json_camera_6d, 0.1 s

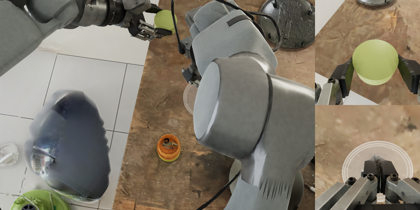R 102 -48 1012, 0 33 94, 88 -45 15, 4. L 19 -198 973, 74 1 68, 28 91 -32, 55. Camera 960, 0 -33 -94
{"right": {"position": [0.102, -0.048, 1.012], "rotation": [-0.474, -0.830, 0.293, 0.881, -0.448, 0.154], "gripper": 0.004}, "left": {"position": [0.019, -0.198, 0.973], "rotation": [0.616, -0.422, -0.666, 0.279, 0.907, -0.317], "gripper": 0.055}}

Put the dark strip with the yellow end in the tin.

{"right": {"position": [0.102, -0.046, 1.016], "rotation": [-0.472, -0.831, 0.294, 0.882, -0.445, 0.156], "gripper": 0.017}, "left": {"position": [0.019, -0.198, 0.973], "rotation": [0.616, -0.422, -0.665, 0.278, 0.907, -0.317], "gripper": 0.043}}
